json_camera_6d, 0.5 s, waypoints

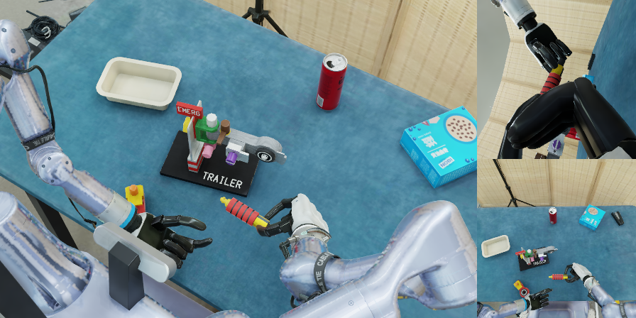R 45 119 1090, -87 -7 50, 46 -50 73, 21, tips -22 95 111, -42 112 137, -31 76 72, -48 78 65, -63 79 55. L -62 140 1102, 96 -27 -6, 22 64 74, 38, tips 10 92 118, 31 122 141, 28 79 84, 44 75 72, 59 76 62. Camera 1135, 0 -55 -83
{"right": {"position": [0.045, 0.119, 1.090], "rotation": [-0.194, -0.865, -0.463, 0.461, -0.497, 0.735], "gripper": 0.021, "thumb": [-0.022, 0.095, 0.111], "index": [-0.042, 0.112, 0.137], "middle": [-0.031, 0.076, 0.072], "ring": [-0.048, 0.078, 0.065], "little": [-0.063, 0.079, 0.055]}, "left": {"position": [-0.062, 0.140, 1.102], "rotation": [0.161, 0.722, -0.673, 0.221, 0.638, 0.738], "gripper": 0.038, "thumb": [0.010, 0.092, 0.118], "index": [0.031, 0.122, 0.141], "middle": [0.028, 0.079, 0.084], "ring": [0.044, 0.075, 0.072], "little": [0.059, 0.076, 0.062]}}

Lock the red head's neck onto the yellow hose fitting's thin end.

{"right": {"position": [0.045, 0.119, 1.090], "rotation": [-0.194, -0.865, -0.464, 0.462, -0.497, 0.734], "gripper": 0.000, "thumb": [-0.022, 0.095, 0.111], "index": [-0.042, 0.112, 0.137], "middle": [-0.031, 0.076, 0.072], "ring": [-0.048, 0.078, 0.065], "little": [-0.063, 0.079, 0.055]}, "left": {"position": [-0.101, 0.133, 1.122], "rotation": [0.418, 0.268, -0.868, 0.495, 0.734, 0.465], "gripper": 0.046, "thumb": [0.010, 0.092, 0.118], "index": [0.031, 0.121, 0.140], "middle": [0.028, 0.079, 0.084], "ring": [0.044, 0.075, 0.072], "little": [0.059, 0.076, 0.062]}}
